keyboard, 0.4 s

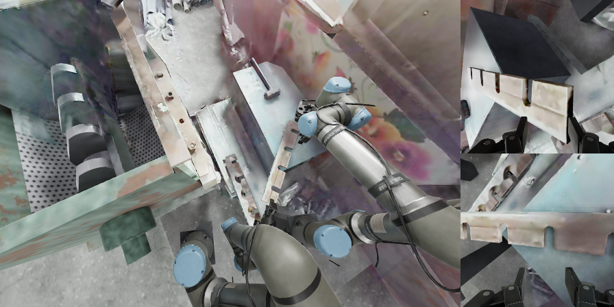R 414 749 299, -1 96 -27, 36 26 90, 50. L 265 874 -28, 30 65 70, -21 76 -61, 52. Camera 895, 6 96 27, 100 -6 0

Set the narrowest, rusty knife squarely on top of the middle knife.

R> d7 f28 w93 k14 e2 j11 x1 L> d1 f5 w2
